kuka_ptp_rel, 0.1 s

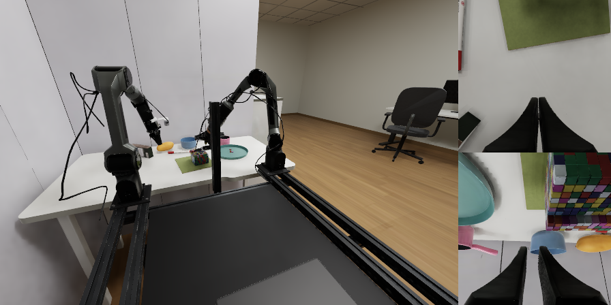R joints 60 103 -46 -81 38 -57, 296 -60 111, 70 5 -71, -7 100 0, 12. L joints -8 103 -68 -16 60 89, 319 193 136, -1 -26 -97, -100 2 1, 0. Camera -613 165 442, 85 -34 -39, -37 -93 0

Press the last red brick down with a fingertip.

R: PTP_REL {A1 -2.03, A2 -0.70, A3 0.53, A4 0.16, A5 0.09, A6 -0.15}
R: GRIP(10.6)
L: PTP_REL {A1 -2.01, A2 1.23, A3 -1.50, A4 -0.31, A5 0.23, A6 0.36}
